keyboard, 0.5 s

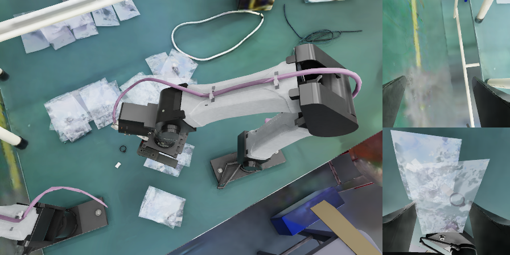R -37 647 197, -17 98 6, 33 0 95, 67. L -667 389 180, -29 55 79, 94 2 34, 87. Camera 709, 1 92 38, 100 -1 0

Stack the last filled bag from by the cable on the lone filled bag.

R> a6 f14 s11 x6
